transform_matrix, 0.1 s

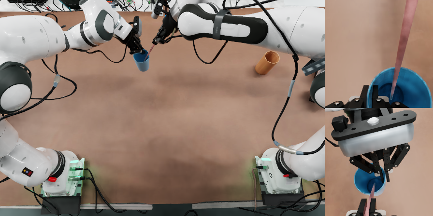R 499 54 328, 3 53 -85, 97 -22 -10, 8. L 531 125 212, -3 -49 -87, -100 1 2, 9. Camera -76 22 1048, 34 1 -94, -1 -100 -1
right matrix: 0.238 0.971 0.034 0.499 0.817 -0.219 0.533 0.054 0.525 -0.099 -0.845 0.328; gripper: 0.008
left matrix: 0.000 -1.000 -0.028 0.531 -0.872 0.014 -0.490 0.125 0.490 0.024 -0.871 0.212; gripper: 0.009

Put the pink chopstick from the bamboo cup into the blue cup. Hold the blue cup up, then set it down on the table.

right matrix: 0.209 0.977 0.033 0.501 0.819 -0.193 0.540 0.067 0.534 -0.086 -0.841 0.314; gripper: 0.000
left gripper: 0.000
